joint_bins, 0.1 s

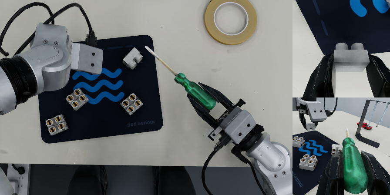R joints 15 -49 8 -21 32 -19 25, 236 -115 116, 69 72 -5, 72 -68 16, 23. L joints -109 48 -117 0 -36 48 -48, 307 164 48, 6 21 -98, -100 9 -4, 36. Camera 143 4 728, 14 -4 -99, -1 -100 4

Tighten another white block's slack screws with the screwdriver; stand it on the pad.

128 128 128 128 128 128 128 0 133 139 133 128 125 117 130 0
